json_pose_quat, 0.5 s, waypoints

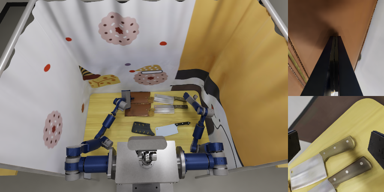R 538 -379 145, 71 -5 -70, -50 -74 -44, 86. L 603 99 25, 50 -35 -79, 85 1 53, 0. Camera -112 21 1369, 48 -2 -88, -3 -100 1
{"right": {"position": [0.538, -0.379, 0.145], "rotation": [0.114, -0.858, 0.339, -0.368], "gripper": 0.086}, "left": {"position": [0.603, 0.099, 0.025], "rotation": [0.315, 0.700, 0.637, 0.071], "gripper": 0.000}}

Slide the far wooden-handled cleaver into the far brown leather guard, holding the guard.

{"right": {"position": [0.580, -0.415, 0.089], "rotation": [0.151, -0.766, 0.582, -0.228]}}
